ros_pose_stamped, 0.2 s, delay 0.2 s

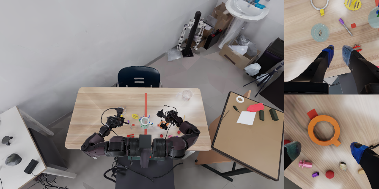R 297 -164 59, 9 13 -99, 86 -51 1, 84. L 261 194 185, 41 -12 -91, -27 -96 1, 14. Camera -195 22 1337, 51 1 -86, 2 -100 0
right_pose: {position: {x: 0.2966, y: -0.1644, z: 0.0589}, orientation: {x: -0.866, y: -0.493, z: -0.071, w: 0.036}}
right_gripper: {position: 0.0840}
left_pose: {position: {x: 0.2609, y: 0.1938, z: 0.1848}, orientation: {x: 0.968, y: -0.131, z: 0.214, w: 0.032}}
left_gripper: {position: 0.0143}

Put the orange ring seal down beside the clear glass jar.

right_pose: {position: {x: 0.2935, y: -0.1598, z: 0.0316}, orientation: {x: -0.865, y: -0.495, z: -0.065, w: 0.041}}
right_gripper: {position: 0.0846}
left_pose: {position: {x: 0.2610, y: 0.1937, z: 0.1849}, orientation: {x: 0.968, y: -0.131, z: 0.214, w: 0.032}}
left_gripper: {position: 0.0136}
